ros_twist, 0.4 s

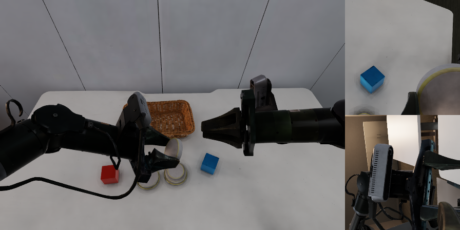R 219 -66 384, 19 94 -28, -9 -27 -96, 14. L 213 16 316, 6 -84 -54, -94 -23 26, 59. Camera 5 16 688, 64 -3 -77, -5 -100 0

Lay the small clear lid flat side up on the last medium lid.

right_twist: {linear: {x: 0.028, y: -0.043, z: -0.049}, angular: {x: -0.29, y: -0.06, z: -0.08}}
right_gripper: {position: 0.015}
left_twist: {linear: {x: 0.014, y: 0.025, z: -0.122}, angular: {x: 0.46, y: 0.13, z: -0.02}}
left_gripper: {position: 0.048}
